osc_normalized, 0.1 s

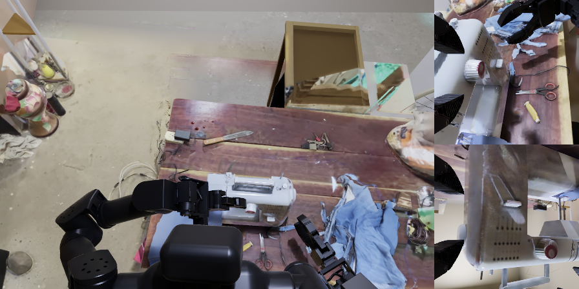R 250 -327 180, 88 45 -14, 12 6 99, 62. L 276 -92 296, 13 -58 -80, 7 81 -58, 57. Camera -17 -25 1315, 45 -1 -89, -1 -100 0

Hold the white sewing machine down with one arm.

[-0.033, 0.009, -0.009, -0.009, 0.022, 0.008, -0.22, 0.017, 0.020, 0.015, -0.016, 0.018, -0.012, -0.10]
